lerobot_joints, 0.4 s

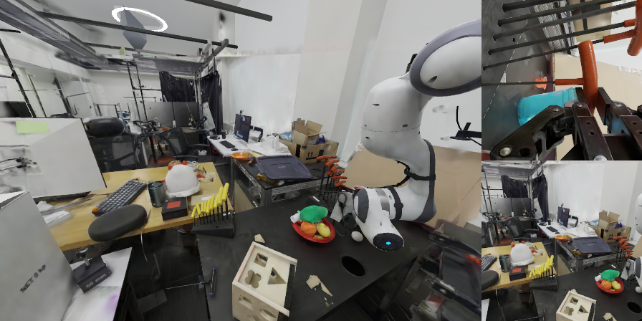R joints 6 60 -16 -127 -123 107 -70, 452 -311 139, 46 -87 -15, -8 -21 97, 14. Camera 325 529 564, 71 -61 -35, -65 -76 1
{"j1.pos": 6.1, "j2.pos": 60.1, "j3.pos": -15.8, "j4.pos": -126.7, "j5.pos": -123.0, "j6.pos": 106.5, "j7.pos": -69.7, "grip.pos": 16}

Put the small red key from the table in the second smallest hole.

{"j1.pos": 7.4, "j2.pos": 60.0, "j3.pos": -17.0, "j4.pos": -127.4, "j5.pos": -126.8, "j6.pos": 106.4, "j7.pos": -73.7, "grip.pos": 0}
